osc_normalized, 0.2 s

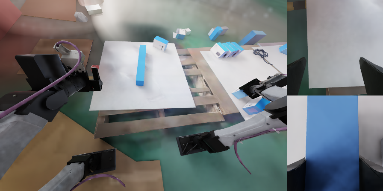R 281 -820 48, 35 -74 -58, -90 -43 0, 60. L 378 261 187, 79 -11 -60, -14 -99 0, 87. Camera 113 57 557, 39 -12 -91, -14 -99 7

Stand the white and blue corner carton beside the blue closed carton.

[-0.001, -0.001, 0.000, 0.000, 0.000, 0.000, 0.56, 0.000, 0.000, 0.000, 0.000, 0.000, 0.000, -1.00]
